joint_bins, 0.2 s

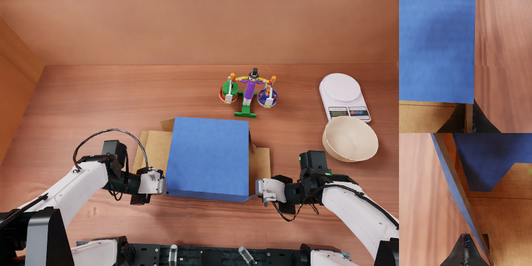R joints -2 79 27 -37 -38 -90, 179 -156 47, 6 61 -79, 100 -5 3, 0. L joints 5 83 35 -49 45 101, 181 148 77, -3 -71 -70, -100 4 0, 3. Camera 49 6 752, 44 5 -90, 3 -100 -4

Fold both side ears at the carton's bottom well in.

141 138 136 142 128 146 0 128 128 128 128 128 128 0
